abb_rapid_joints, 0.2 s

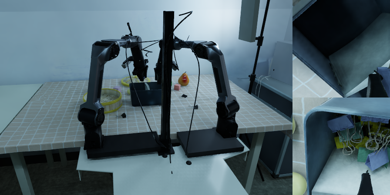R joints 30 116 -102 4 71 115, 373 -56 137, 14 16 -98, -98 -8 -16, 41. L joints -34 112 -101 -5 67 -83, 376 35 159, 19 -21 -96, 75 -60 28, 31. Camera -801 186 565, 90 -13 -41, -14 -99 0
T_ROB_R: MoveAbsJ [29.8,115.5,-102.1,4.5,70.6,115.2], vmax, fine, tool0;
T_ROB_R: g_MoveTo 41.2;
T_ROB_L: MoveAbsJ [-33.7,112.4,-100.6,-4.9,66.9,-82.6], vmax, fine, tool0;
T_ROB_L: g_MoveTo 30.7;

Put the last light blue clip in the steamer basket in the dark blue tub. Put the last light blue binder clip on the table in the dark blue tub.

T_ROB_R: MoveAbsJ [25.9,107.9,-93.9,4.8,70.3,110.6], vmax, fine, tool0;
T_ROB_R: g_MoveTo 59.6;
T_ROB_L: MoveAbsJ [-37.0,118.1,-108.1,-5.2,66.4,-97.5], vmax, fine, tool0;
T_ROB_L: g_MoveTo 20.1;
